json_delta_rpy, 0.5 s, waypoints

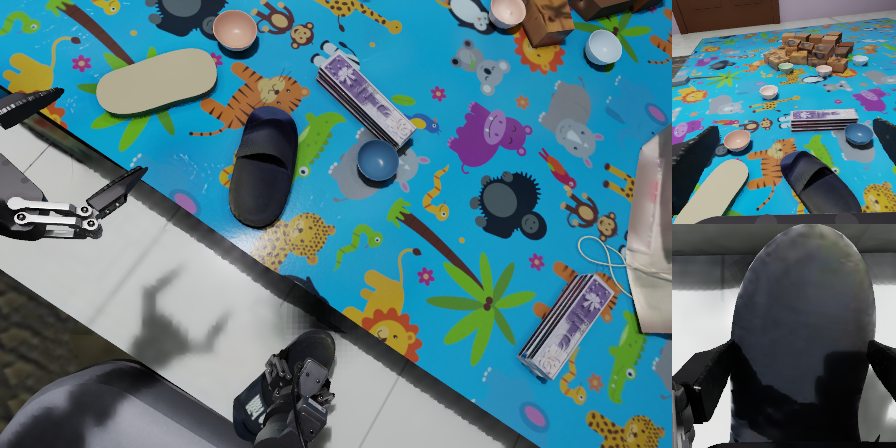R 314 -123 121, 42 0 -91, -1 -100 -1, 87. L 418 212 551, 95 -14 -28, -15 -99 -1, 100. Camera 367 -6 931, 25 -2 -97, 54 -83 16

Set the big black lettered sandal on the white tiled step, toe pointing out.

{"right": {"position": {"x": 23.3, "y": -3.5, "z": -70.3}, "rotation": {"roll": -0.5, "pitch": 0.4, "yaw": -0.4}, "grip": 0.46}}
